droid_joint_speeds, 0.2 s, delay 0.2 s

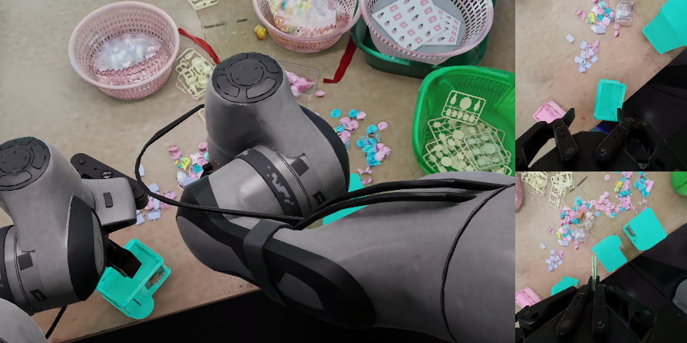R joints -9 -16 43 -148 19 135 57, 359 -60 185, 0 4 -100, -61 -79 -3, 9. L joints 33 -18 -58 -157 -26 144 42, 365 170 122, 0 0 -100, -70 -71 0, 88. Camera 67 -2 955, 41 -12 -90, -27 -96 0

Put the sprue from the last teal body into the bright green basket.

[-0.01, -0.09, -0.23, -0.12, 0.03, 0.00, -0.41, 1.00, 0.11, 0.14, -0.17, 0.00, 0.09, 0.12, -0.06, 0.00]
